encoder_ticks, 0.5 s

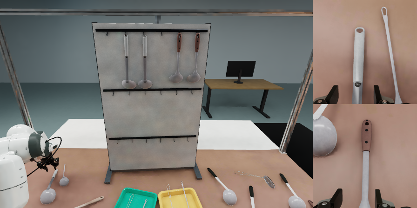R joints 26 -59 -107 -139 -64 152 -25, 254 -989 97, 50 -7 -86, -16 -99 0, 48. L joints 17 26 6 -113 -6 149 7, 603 794 106, 16 6 -99, 34 -94 0, 51. Camera -394 -2 1057, 92 1 -38, 2 -100 0
2342,1379,833,464,1317,3778,1766,48,2242,2339,2122,767,1982,3739,2128,51

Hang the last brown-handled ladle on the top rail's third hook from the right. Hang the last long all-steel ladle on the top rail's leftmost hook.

2471,1360,737,534,1257,3825,1820,49,2257,2443,2106,814,1968,3805,2143,52
